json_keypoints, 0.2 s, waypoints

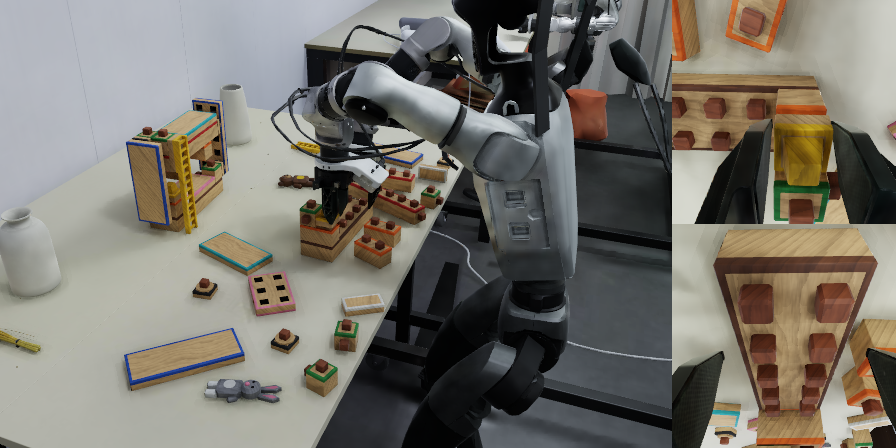R 299 -68 51, 2 35 -94, -100 8 0, 74. L 274 66 89, -2 0 -100, 6 100 0, 30. Camera -87 1000 638, 31 -81 -49, -93 -36 0
{"right": {"points": [295.8, -110.1, 163.4, 345.4, -71.4, 50.9, 251.7, -64.2, 51.3]}, "left": {"points": [276.4, 65.8, 209.0, 276.1, 91.0, 89.0, 272.9, 40.8, 89.0]}}

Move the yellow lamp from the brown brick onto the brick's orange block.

{"right": {"points": [295.9, -110.0, 163.3, 346.0, -71.4, 50.8, 251.2, -64.1, 51.3]}, "left": {"points": [274.8, 65.8, 197.9, 271.6, 77.4, 78.1, 270.4, 57.5, 77.8]}}
